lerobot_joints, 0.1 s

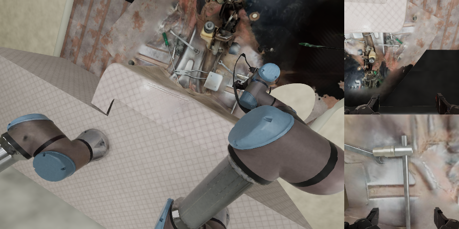R joints 84 -12 89 -148 -94 -189, 518 -237 86, -34 -3 -94, 7 -100 0, 88. L joints 73 -127 112 -103 -80 -14, 374 368 922, 50 2 -87, 0 100 2, 87. Camera 471 -31 1105, -27 11 -96, 43 -88 -22
{"right_j1.pos": 83.9, "right_j2.pos": -11.6, "right_j3.pos": 89.0, "right_j4.pos": -148.3, "right_j5.pos": -93.7, "right_j6.pos": -188.7, "right_grip.pos": 100, "left_j1.pos": 72.9, "left_j2.pos": -126.8, "left_j3.pos": 112.1, "left_j4.pos": -103.2, "left_j5.pos": -80.4, "left_j6.pos": -14.4, "left_grip.pos": 100}

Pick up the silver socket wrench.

{"right_j1.pos": 84.3, "right_j2.pos": -10.7, "right_j3.pos": 88.6, "right_j4.pos": -148.5, "right_j5.pos": -94.1, "right_j6.pos": -189.6, "right_grip.pos": 100, "left_j1.pos": 72.9, "left_j2.pos": -126.8, "left_j3.pos": 112.1, "left_j4.pos": -103.2, "left_j5.pos": -80.4, "left_j6.pos": -14.4, "left_grip.pos": 100}
